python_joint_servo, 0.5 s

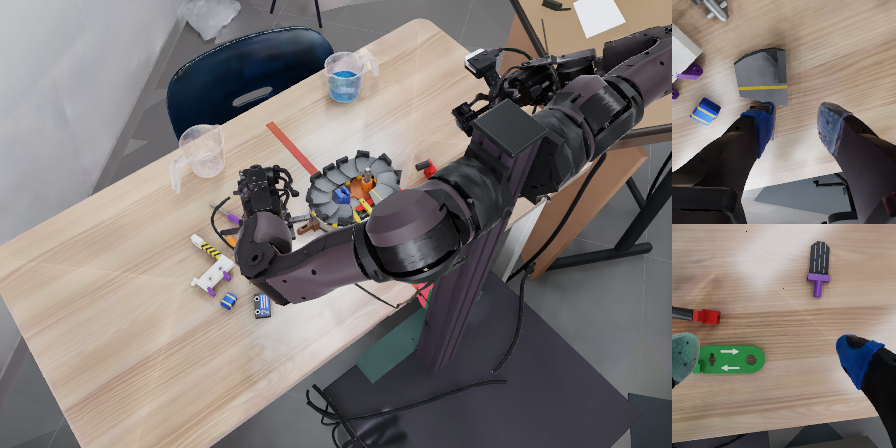R joints 17 87 -50 121 87 -41 -18, 259 -272 173, 50 -11 -86, -4 -99 10, 93. L joints -51 -38 66 67 -60 0 75, 290 214 68, -7 3 -100, -40 -92 0, 29. Camera -261 462 1105, 43 -31 -85, -59 -81 0
right.servo_j([0.289, 1.510, -0.877, 2.116, 1.516, -0.709, -0.311])
right.gripper.move(0.093)
left.servo_j([-0.897, -0.668, 1.147, 1.176, -1.047, 0.008, 1.302])
left.gripper.move(0.029)

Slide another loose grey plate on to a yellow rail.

right.gripper.move(0.092)
left.servo_j([-0.924, -0.684, 1.192, 1.128, -1.096, 0.020, 1.268])
